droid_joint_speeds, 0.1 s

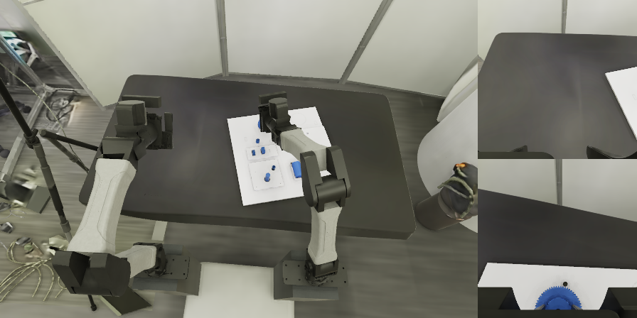R joints 16 121 81 6 0 1, 536 -94 61, 80 23 -56, 27 -96 -1, 29. L joints 0 72 72 -41 0 1, 337 249 233, 75 0 -66, -1 -100 -1, 73. Camera -95 -15 934, 47 2 -88, 5 -100 0

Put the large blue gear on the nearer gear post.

[-0.01, 0.14, 0.22, -0.14, -0.01, 0.00, 1.00, 0.00, 0.00, 0.00, 0.00, 0.00, 0.00, 0.00]
